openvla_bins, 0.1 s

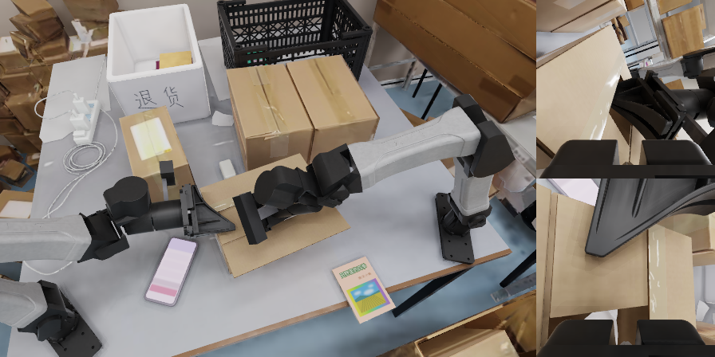R -6 55 727, -61 19 77, -34 -94 -4, 0. L -79 102 645, 95 -11 28, 24 -30 -93, 0. Camera 766, 0 -58 -81

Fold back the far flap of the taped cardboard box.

128 128 128 128 128 128 0 128 128 128 127 128 128 0
